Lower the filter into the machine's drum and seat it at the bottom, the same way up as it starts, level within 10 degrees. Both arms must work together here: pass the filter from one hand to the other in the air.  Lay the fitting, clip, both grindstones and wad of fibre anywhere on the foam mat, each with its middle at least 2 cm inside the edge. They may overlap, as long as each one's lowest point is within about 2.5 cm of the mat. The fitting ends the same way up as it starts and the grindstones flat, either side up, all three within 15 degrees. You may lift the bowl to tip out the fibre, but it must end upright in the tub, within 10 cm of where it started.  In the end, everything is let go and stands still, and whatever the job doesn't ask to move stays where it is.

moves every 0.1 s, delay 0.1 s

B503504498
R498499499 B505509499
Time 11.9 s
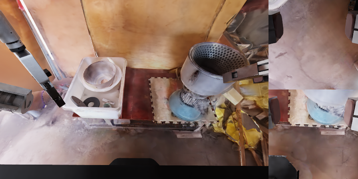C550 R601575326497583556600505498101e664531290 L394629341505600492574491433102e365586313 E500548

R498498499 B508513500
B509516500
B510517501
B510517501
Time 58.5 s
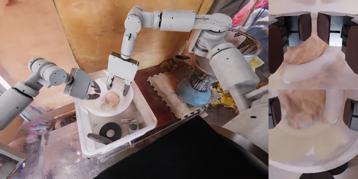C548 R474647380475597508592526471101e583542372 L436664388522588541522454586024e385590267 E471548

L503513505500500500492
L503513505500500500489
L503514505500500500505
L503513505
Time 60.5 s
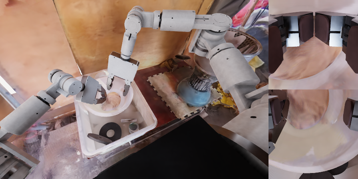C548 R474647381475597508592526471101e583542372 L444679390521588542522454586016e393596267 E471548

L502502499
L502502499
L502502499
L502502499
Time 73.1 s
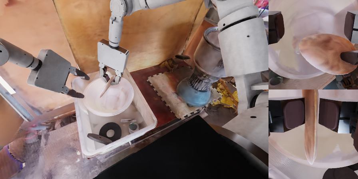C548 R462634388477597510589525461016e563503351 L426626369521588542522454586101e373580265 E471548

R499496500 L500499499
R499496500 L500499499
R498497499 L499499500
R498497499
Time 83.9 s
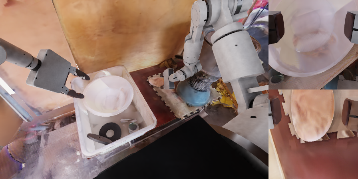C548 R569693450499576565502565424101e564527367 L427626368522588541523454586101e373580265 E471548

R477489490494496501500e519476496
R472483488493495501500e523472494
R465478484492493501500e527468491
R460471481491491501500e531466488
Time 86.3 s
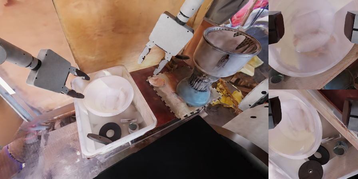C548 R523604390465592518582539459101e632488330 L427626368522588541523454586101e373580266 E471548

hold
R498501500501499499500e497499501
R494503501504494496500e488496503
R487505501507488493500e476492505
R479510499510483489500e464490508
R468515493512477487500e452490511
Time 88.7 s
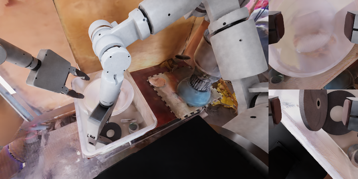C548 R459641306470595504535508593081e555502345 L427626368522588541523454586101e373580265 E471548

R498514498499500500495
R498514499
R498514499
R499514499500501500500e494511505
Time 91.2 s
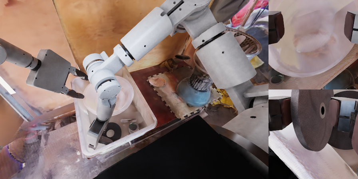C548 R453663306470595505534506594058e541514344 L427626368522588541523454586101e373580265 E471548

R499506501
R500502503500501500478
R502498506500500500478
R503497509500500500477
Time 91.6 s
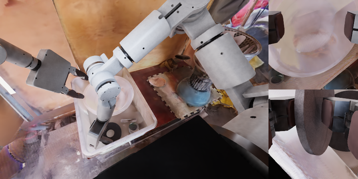C548 R452665307470595505534506594035e540515344 L427626368522588541523454586101e373580265 E471548

R503497509500500500481
R503498508
R502498508
R501499504e503495499
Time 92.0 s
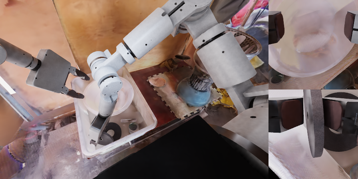C548 R453663312470595505534505594016e543515347 L427626368522588541523454586101e373580265 E471548

R502499503e503495498
R503499506
R502499506
R501500505
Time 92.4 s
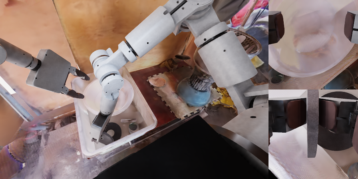C548 R454663313470595505534506594015e545514347 L427626368522588541523454586101e373580265 E471548

R501500504
R501500503
R501499503
R502500503
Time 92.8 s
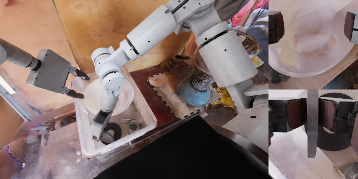C548 R454663315470595505534506594015e546514348 L427626368522588541523454586101e373580265 E471548

R501500503
R501499502
R501500502e501495498
R500500502e501495497
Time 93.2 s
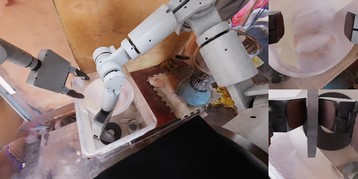C548 R455663316470595505534506594015e547514349 L427626368522588541523454586101e373580265 E471548

R501500503
R501500502
R501501502
R501500502
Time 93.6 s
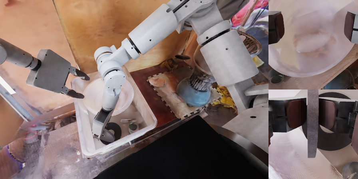C548 R455663317470595505534506594015e547513349 L427626368522588541523454586101e373580265 E471548

R501500502
R501500502
R501500503
R501500503
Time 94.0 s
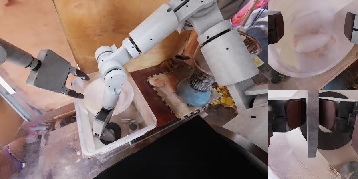C548 R456663318470595505534506594015e548513349 L427626368522588541523454586101e373580265 E471548

hold
hold
hold
hold
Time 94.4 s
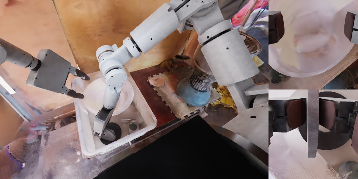C548 R456663319470595505534506594015e549513350 L427626368522588541523454586101e373580265 E471548

hold
R500494499
R500489499
R500491499
R500490499
R500487499
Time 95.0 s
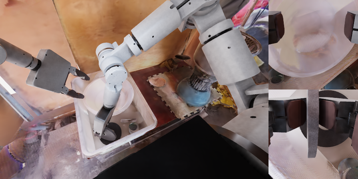C548 R457660318471596505534506594015e550512350 L427626368522588541523454586101e373580265 E471548

R500486500
R500486499
R500486499
R500486500
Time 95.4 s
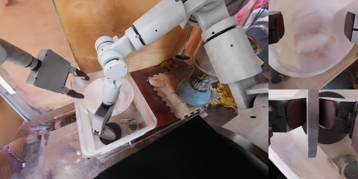C548 R458654317471596505534506594015e552509349 L427626368522588541523454586101e373580265 E471548

R500486500
R500486499
R499491499
R499491500
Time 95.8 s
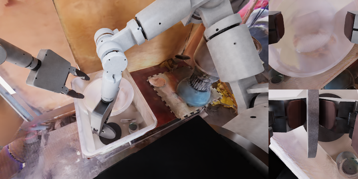C548 R458649317471596505534506594015e554507349 L427626368522588541523454586101e373580265 E471548

R500488500e506501504
R500486499e506501504
R499485499
R500486499
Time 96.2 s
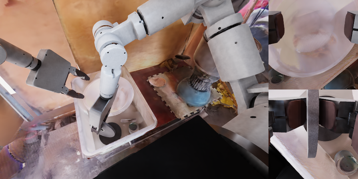C548 R458643317471596505534505594015e556506349 L427626368522588541523454586101e373580265 E471548

R500486499
R500486499
R500486500
R500491500
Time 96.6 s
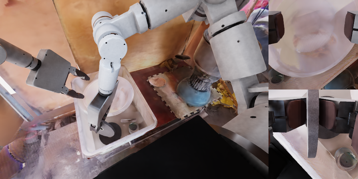C548 R458638317471596505534506594015e558505349 L427626368522588541523454586101e373580265 E471548

R499491500
R500488499e504501502
R500486499e504500502
R499486498
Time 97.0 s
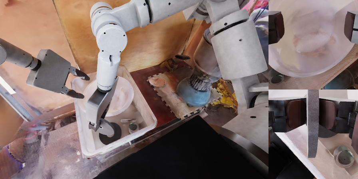C548 R458633317471596505534505594015e560504349 L427626368522588541523454586101e373580265 E471548

R499486499
R500486499
R500486499
R500486499
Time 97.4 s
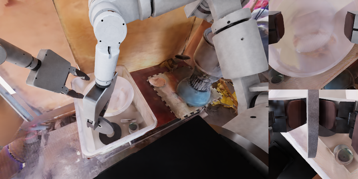C548 R458627316471596505534506594015e561502349 L427626368522588541523454586101e373580265 E471548

R500491500
R499497500
hold
hold
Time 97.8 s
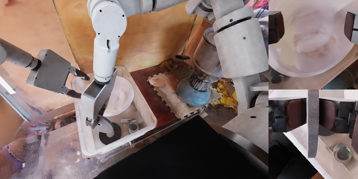C548 R458624316471596505534506594015e562501348 L427626368522588541523454586101e373580265 E471548

hold
R501500502e502499500
R503500507502498500500e504498500
R506500513504496499500e506497500
R510499518505494498500e508496500
R513498523506491498500e511495500
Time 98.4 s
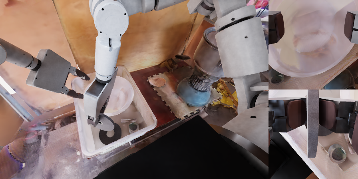C548 R460623319471596507529502596015e564500348 L427626368522588541523454586101e373580265 E471548

R516498528508490497500e514493500
R519498532509489496500e514492499
R521496534509487496500e517492499
R525496536509486495500e519491499
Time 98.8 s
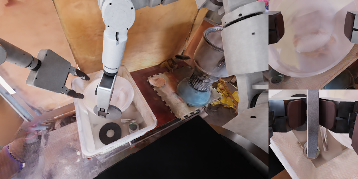C548 R467622332474596514512489599015e569497347 L427626368522588541523454586101e373580265 E471548

R527495537510485494500e519491498
R529494538510485493500e519491497
R531494536509484492500e520492497
R532493536509483492500e522492497
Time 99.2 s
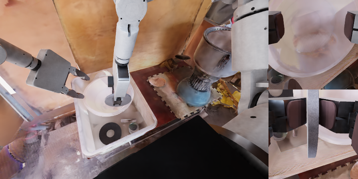C548 R479620347479595522486475596015e578493347 L427626368522588541523454586101e373580265 E471548

R534492534508483492500e523493497
R535493532507484491500e522493496
R534493529507484491500e520494496
R535493527506484490500e520495496
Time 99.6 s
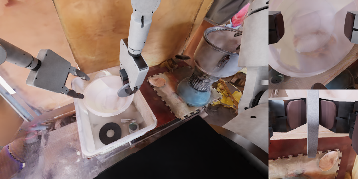C548 R494617362485595529457467584015e587490345 L427626368522588541523454586101e373580265 E471548

R534494523505485490500e520495496
R532494520504485491500e520496496
R531494518503486492500e521497496
R528496516503488492500e518498496
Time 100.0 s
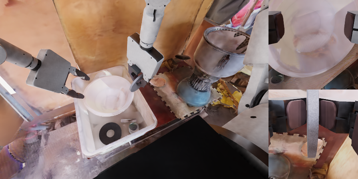C548 R508614371491594533433470568015e596488343 L427626368522588541523454586101e373580265 E471548

R525496513502488493500e515498496
R522497509501489494500e515499497
R519497508501492495500e511499498
R515498506501494496500e508499498
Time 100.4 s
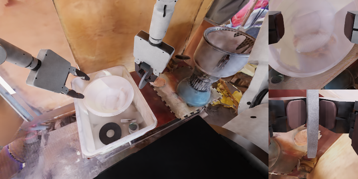C548 R519613376495594535420476554015e602488342 L427626368522588541523454586101e373580265 E471548

R510499504501495497500e506500499
R506500502500497498500e503500499
R502500501e501500500
hold
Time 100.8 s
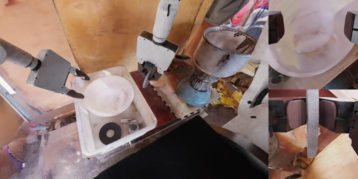C548 R523613378497594535415479549015e605487341 L427626368522588541523454586101e373580265 E471548

hold
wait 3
R501502501e500500500
R501507507500497498500e497502503
R502514514500494496500e493504506
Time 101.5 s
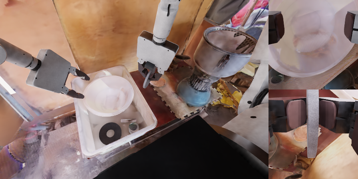C548 R523613378497594535415480548015e604488342 L427626368522588541523454586101e373580265 E471548

R504521521500493495500e490506508
R508528526500491493500e488508511
R511534531500489491500e485510513
R515539535500487489500e483512515
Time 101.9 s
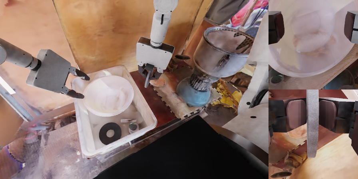C548 R525622389501594535407487536015e600490345 L427626368522588541523454586101e373580265 E471548

R520543537500484488500e482515516
R526547538500483487500e482516516
R532550539499482485500e480519517
R538552538499480483500e479521518
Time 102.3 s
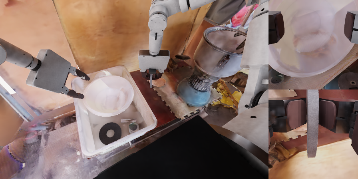C548 R534641405509592537401506510015e593497352 L427626368522588541523454586101e373580265 E471548

R542552535498480483500e480522517
R545550533497480483500e481523516
R548547531497479482500e482524515
R549544526496479482500e483524514
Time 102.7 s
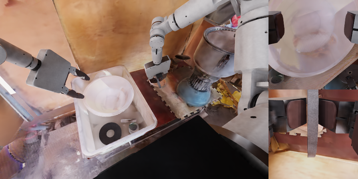C548 R552663421520590539408531477015e584506359 L427626368522588541523454586101e373580265 E471548

R547540523496480483500e485523512
R545535519496481484500e486523511
R542531515495483485500e488520509
R537525512495485487500e490518507
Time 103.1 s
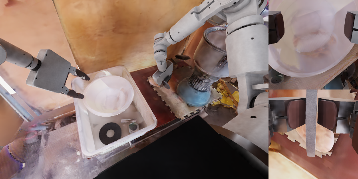C548 R572679431530586542430549449015e578515364 L427626368522588541523454586101e373580265 E471548

R530519510497488490500e492514505
R522513506498492493500e494511504
R512508502498495496500e497507502
R504503501e499503501
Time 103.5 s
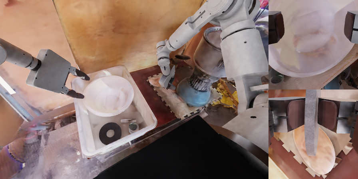C548 R583686434535584543446555436015e575521366 L427626368522588541523454586101e373580265 E471548

hold
hold
hold
hold
R502506502
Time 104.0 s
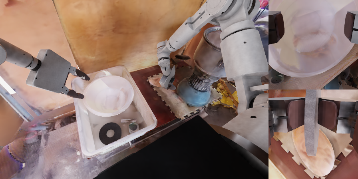C548 R584687434535584543447555435015e575522367 L427626368522588541523454586101e373580265 E471548

R504511504
R505512505
R506513504
R504509503
